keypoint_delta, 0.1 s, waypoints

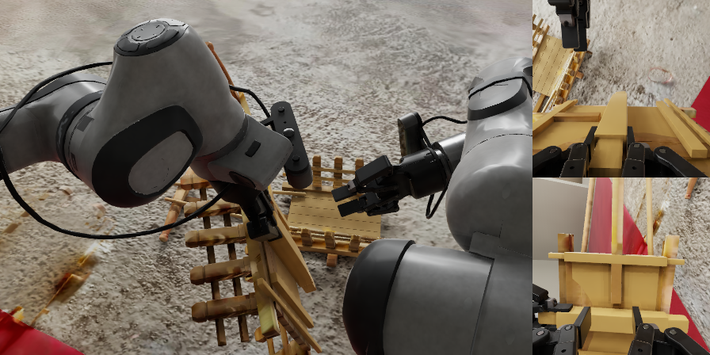R 130 578 508, -93 33 -15, 31 94 13, 46. L 8 530 422, 33 94 11, 16 6 -98, 33. Camera 986, 0 71 70, 100 0 0

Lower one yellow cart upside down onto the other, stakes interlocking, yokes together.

R500500499501502503498494501 L501502500495497531505501467
